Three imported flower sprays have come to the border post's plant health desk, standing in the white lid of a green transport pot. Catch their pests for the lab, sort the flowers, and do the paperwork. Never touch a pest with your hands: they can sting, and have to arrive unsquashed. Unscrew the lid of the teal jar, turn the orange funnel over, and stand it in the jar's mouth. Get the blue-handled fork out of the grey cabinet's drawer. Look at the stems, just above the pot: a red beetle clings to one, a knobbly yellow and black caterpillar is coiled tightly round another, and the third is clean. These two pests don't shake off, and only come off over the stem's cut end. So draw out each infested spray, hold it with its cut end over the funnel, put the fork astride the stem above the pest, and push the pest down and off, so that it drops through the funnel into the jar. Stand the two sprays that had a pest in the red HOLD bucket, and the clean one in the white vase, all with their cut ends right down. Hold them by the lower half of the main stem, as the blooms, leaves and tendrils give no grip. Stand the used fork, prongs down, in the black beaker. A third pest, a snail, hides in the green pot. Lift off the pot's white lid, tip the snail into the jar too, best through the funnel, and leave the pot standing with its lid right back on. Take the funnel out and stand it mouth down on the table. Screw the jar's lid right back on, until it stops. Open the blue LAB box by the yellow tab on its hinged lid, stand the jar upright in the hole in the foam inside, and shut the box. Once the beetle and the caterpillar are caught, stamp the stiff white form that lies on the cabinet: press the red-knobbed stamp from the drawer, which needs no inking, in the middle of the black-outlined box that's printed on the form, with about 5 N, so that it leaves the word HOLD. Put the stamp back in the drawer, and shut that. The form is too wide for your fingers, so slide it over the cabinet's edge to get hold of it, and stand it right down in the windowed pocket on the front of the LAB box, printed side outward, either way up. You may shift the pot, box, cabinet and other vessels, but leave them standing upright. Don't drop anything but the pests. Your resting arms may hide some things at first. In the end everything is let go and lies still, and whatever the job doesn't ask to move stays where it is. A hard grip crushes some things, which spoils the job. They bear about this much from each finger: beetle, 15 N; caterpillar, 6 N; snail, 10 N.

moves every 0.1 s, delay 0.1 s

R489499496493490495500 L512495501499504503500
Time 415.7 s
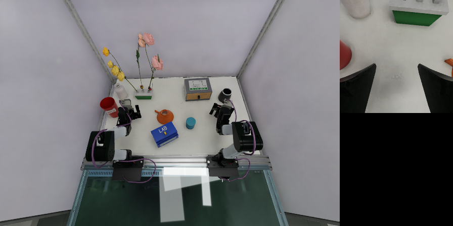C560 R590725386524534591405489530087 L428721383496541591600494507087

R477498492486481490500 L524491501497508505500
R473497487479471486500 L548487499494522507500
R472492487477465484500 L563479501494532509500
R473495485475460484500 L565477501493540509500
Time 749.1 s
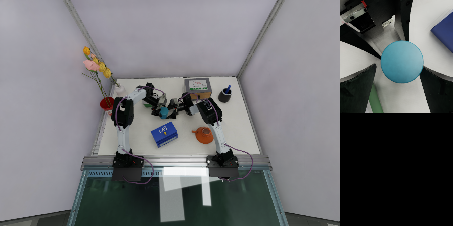C560 R486732380404507472528503404058 L485725381575563481475500403087

R503507507495506496500 L506485493497499494500
R503507507495506497500 L510484496500501494500
R503506507496506497500 L510484496500502494500
R503506507496506497500 L509484496500501494500
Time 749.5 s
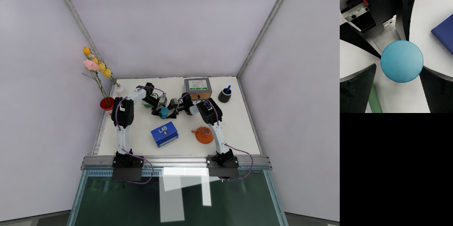C560 R486732380404507472528503404058 L485725382575563481476500403087

R503507507496506497500 L507485496500501494500
R502507506496506496500 L507486495499501494500
R502507506496506496500 L507486495499501494500
R503508506496506496500 L507486495499501494500
R502508506495506496500 L507486496499501494500
R502507505495505496500 L507486495499501494500
R502507506496506496500 L507486495499501494500
R502507506496506496500 L507486496499501494500
R503508506496506496500 L507486496499501494500
R502508506495506496500 L507486495499501494500
R502507505495505496500 L506486495499501494500
R503508505495505496500 L506487495499501494500
R502510505496505496500 L506487495499501494500
R502512505496505496500 L506487495499501494500
R502512505495505496500 L506487495499501494500
R503512505495505496500 L506487495499501494500
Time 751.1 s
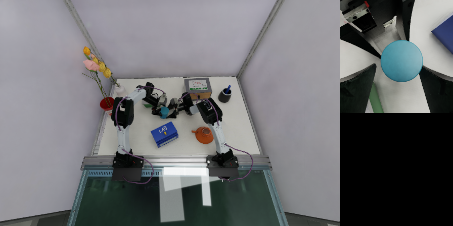C560 R486732381404507473528503404058 L485725382576563482476500403087

R502512506495505496514 L505488495499500495500
R502512506495505496514 L504489496499500497500
R502512506495505496512 L501492496
R502512506496506496500 L499495495
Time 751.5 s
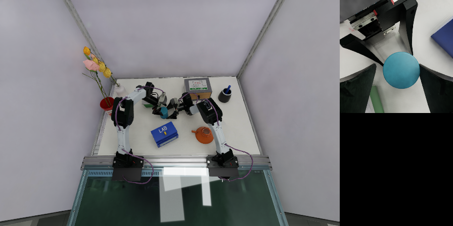C560 R486732381404507472528503404071 L487722382579558481476502403087

R502512506495506496500 L497497495
R502512506496505497500 L497497495
R502511506496505497508 L497497495
R502510506496505497508 L497498495
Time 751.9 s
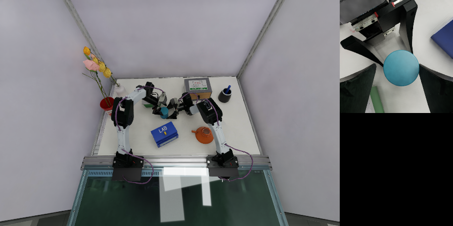C560 R486732381404507472528503404072 L488722382579558481475502403087

R506512508491510493513 L497498495
R509514511486514489508 L497498495
R509514511486514490505 L499484489496500499500
R509512509488513491500 L501469482494500497500
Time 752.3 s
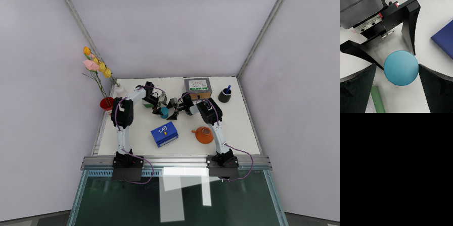C560 R486733381404508474526499403085 L488721382580558482475503403087

R508509508492510493500 L501463483495500497500
R507507507494509494500 L499465485495500498500
R507506508495508495500 L498473487494500501500
R507505508495508495500 L496483486492500502500
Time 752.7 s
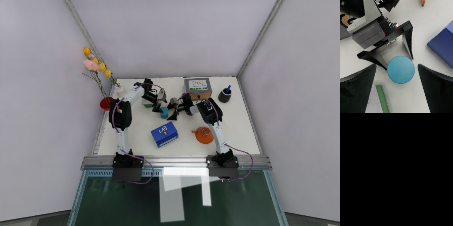C560 R487734381403510477523494403086 L489710381583553483475507403087

R503503506500504499500 L495488485492500504500
R500499503505499502500 L494488485492500504500
R500499503505499502500 L494491487493500504500
R501500504504500502500 L495495488494500503500
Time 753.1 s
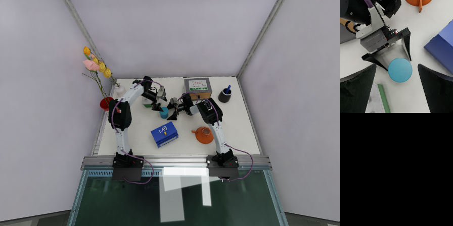C560 R487734381403510476524495403086 L489705381583553482475506403087

R501502505503501501500 L495500488494500503500
R501503506502502500500 L495503488494500503500
R501504506501503499500 L493513496496499506500
R501505507501503499500 L492523503498499509500
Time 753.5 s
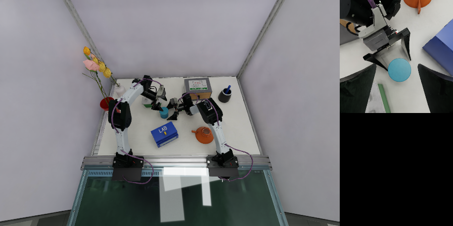C560 R487733380404508474526498403086 L489703380583553481475505403087

R501505507500503499500 L492522503498498509500
R501505507500503499500 L491522502497499509500
R501505507500504499500 L491522500496499509500
R501505507500504499500 L491521498495499509500
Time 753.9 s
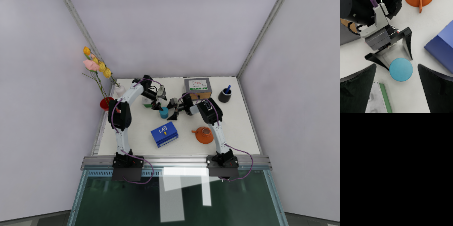C560 R486733380404508474526498404086 L489703381583553482475507403087

R501505507500504499500 L491522498495499509500
R501506506499504498500 L491523497495499509500
R502507506499504498500 L491523497495499509500
R502507506498504498500 L491522497495499509500
